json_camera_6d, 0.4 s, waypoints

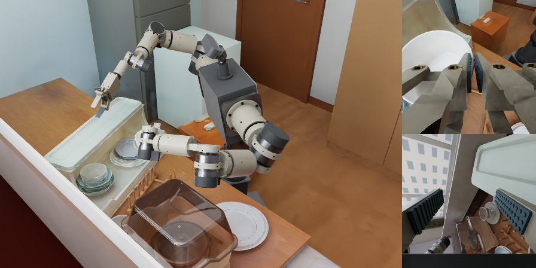R -440 -92 1703, -35 81 -46, 0 49 87, 68. L -187 19 1780, -1 11 99, 99 11 -1, 5. Base. Head -8 56. Camera 1271, 0 -83 -56
{"right": {"position": [-0.440, -0.092, 1.703], "rotation": [-0.937, -0.305, 0.170, -0.003, 0.493, 0.870], "gripper": 0.068}, "left": {"position": [-0.187, 0.019, 1.780], "rotation": [0.115, -0.987, 0.111, 0.993, 0.115, -0.007], "gripper": 0.005}, "base": [0.000, 0.000, 0.000], "head": [-0.138, 0.977]}

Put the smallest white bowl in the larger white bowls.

{"right": {"position": [-0.440, -0.092, 1.703], "rotation": [-0.937, -0.308, 0.166, -0.004, 0.484, 0.875], "gripper": 0.070}, "left": {"position": [-0.374, 0.075, 1.764], "rotation": [-0.191, -0.977, 0.091, 0.897, -0.136, 0.420], "gripper": 0.000}, "base": [0.000, 0.000, 0.000], "head": [-0.135, 0.973]}
